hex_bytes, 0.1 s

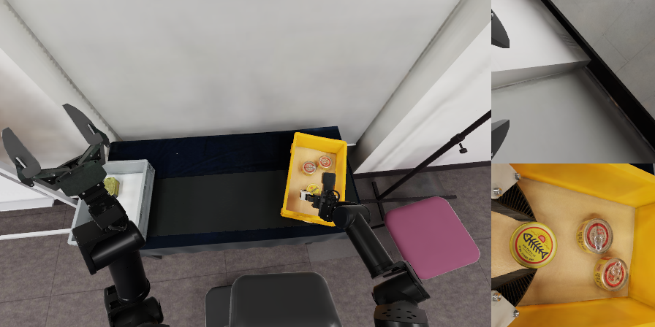R 334 1226 429, 6 86 50, 99 0 -13, 75. L -357 356 269, -23 -84 49, 71 20 68, 83. Camera 1267, 0 90 43, 100 0 0

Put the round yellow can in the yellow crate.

7EB802833800800800606800800800800800800000
